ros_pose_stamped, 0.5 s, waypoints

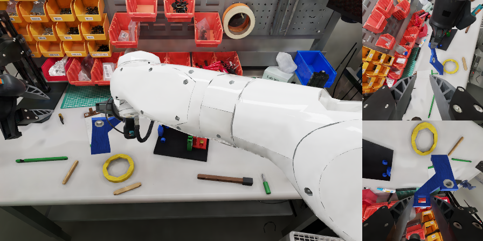R 511 255 223, 49 41 -77, -38 89 24, 34. L 411 388 324, 65 -26 -71, -74 -42 -53, 27. Camera 85 38 672, 67 7 -74, 10 -99 0
right_pose: {position: {x: 0.5108, y: 0.2546, z: 0.2233}, orientation: {x: -0.150, y: 0.928, z: 0.174, w: 0.293}}
right_gripper: {position: 0.0339}
left_pose: {position: {x: 0.4113, y: 0.3882, z: 0.3239}, orientation: {x: -0.756, y: 0.532, z: -0.371, w: 0.088}}
left_gripper: {position: 0.0273}

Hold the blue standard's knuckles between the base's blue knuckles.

right_pose: {position: {x: 0.5076, y: 0.2492, z: 0.2510}, orientation: {x: -0.326, y: 0.884, z: 0.108, w: 0.317}}
right_gripper: {position: 0.0000}
left_pose: {position: {x: 0.4146, y: 0.3366, z: 0.3167}, orientation: {x: -0.807, y: 0.405, z: -0.429, w: -0.018}}
left_gripper: {position: 0.0280}
